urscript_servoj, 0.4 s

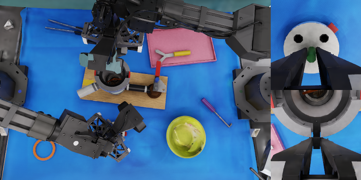R joints -12 37 -40 6 95 -92, 88 49 167, -11 0 -99, 15 99 -1, 8. L joints -23 23 11 11 53 -70, -144 60 36, 11 -11 -99, -76 -65 -2, 11. Camera -129 7 668, 21 -3 -98, 1 -100 3
servoj([-0.2100, 0.6433, -0.6898, 0.1093, 1.6579, -1.6136]) # right
rq_move(223) # right
servoj([-0.4056, 0.3980, 0.1927, 0.1879, 0.9213, -1.2274]) # left
rq_move(215) # left

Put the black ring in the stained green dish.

servoj([-0.1395, 0.6534, -0.7585, -0.0500, 1.7021, -1.5551]) # right
rq_move(255) # right
rq_move(255) # left
